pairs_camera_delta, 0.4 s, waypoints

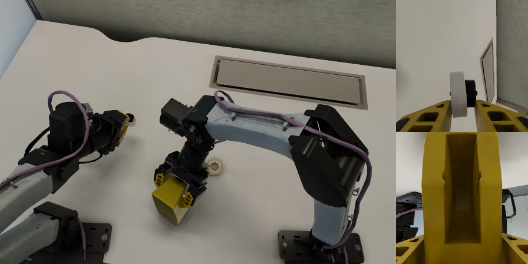R -57 148 703, -41 86 31, 82 50 -28, 57. L -192 -24 784, 47 -36 80, 29 -80 -53, 20. Camera 792, 0 -47 -88

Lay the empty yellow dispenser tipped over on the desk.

R: position x=+0 y=+0 z=+3 rotation rx=+0.8 ry=+0.2 rz=-0.1 grip=+28 | L: position x=+0 y=+0 z=+0 rotation rx=+0.1 ry=+0.0 rz=-0.1 grip=-4
